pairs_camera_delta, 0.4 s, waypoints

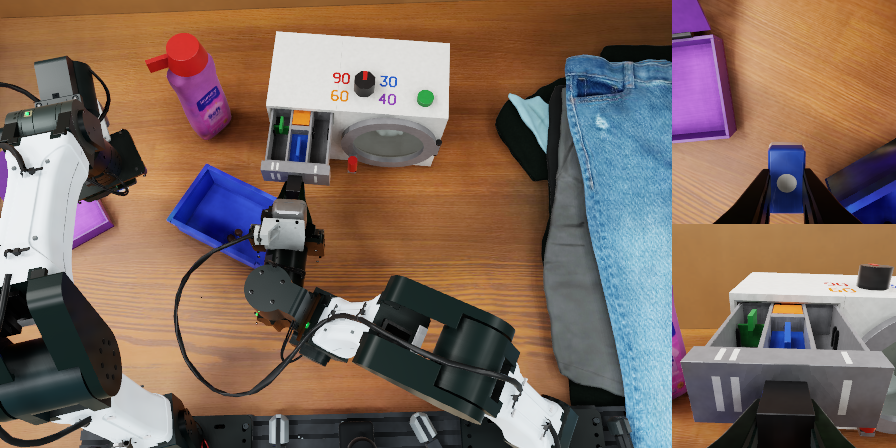R -60 -50 815, 9 -94 33, 100 8 -4, 20. L -322 -67 832, -13 12 98, 89 -42 17, 16. Camera 894, 0 -33 -95

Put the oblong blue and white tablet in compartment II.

R: position x=+0 y=+0 z=+0 rotation rx=+0.0 ry=+0.0 rz=-0.1 grip=-20 | L: position x=+147 y=-41 z=-50 rotation rx=+2.7 ry=+6.5 rz=+18.4 grip=-4
